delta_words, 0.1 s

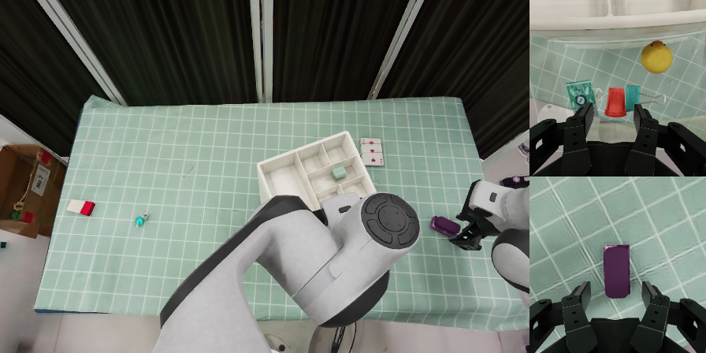R 477 830 203, -12 99 7, 50 0 87, 58. L 136 695 99, 0 100 0, 96 0 28, 46. Camera 875, -1 92 39, 100 2 0

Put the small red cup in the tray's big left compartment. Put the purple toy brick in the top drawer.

R down 6 away 1 tipaway 0 L right 2 down 5 near 1 tipaway 0 close 1
